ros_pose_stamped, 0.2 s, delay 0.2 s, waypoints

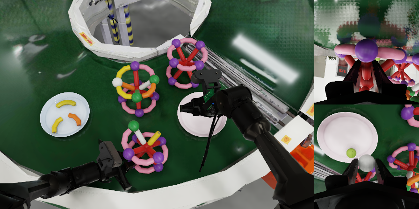R 374 -167 133, 35 17 -92, -9 99 14, 33. L 256 35 42, 39 -81 -43, 88 47 -9, 17. Camera 52 -24 838, 44 -2 -90, -6 -100 -1
right_pose: {position: {x: 0.3744, y: -0.1673, z: 0.1334}, orientation: {x: -0.033, y: 0.980, z: 0.079, w: 0.180}}
right_gripper: {position: 0.0331}
left_pose: {position: {x: 0.2560, y: 0.0351, z: 0.0419}, orientation: {x: 0.411, y: 0.739, z: -0.307, w: 0.437}}
left_gripper: {position: 0.0172}

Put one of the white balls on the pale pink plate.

right_pose: {position: {x: 0.3629, y: -0.2146, z: 0.0465}, orientation: {x: -0.110, y: 0.982, z: 0.000, w: 0.151}}
right_gripper: {position: 0.0170}
left_pose: {position: {x: 0.2558, y: 0.0343, z: 0.0426}, orientation: {x: 0.410, y: 0.737, z: -0.309, w: 0.438}}
left_gripper: {position: 0.0000}
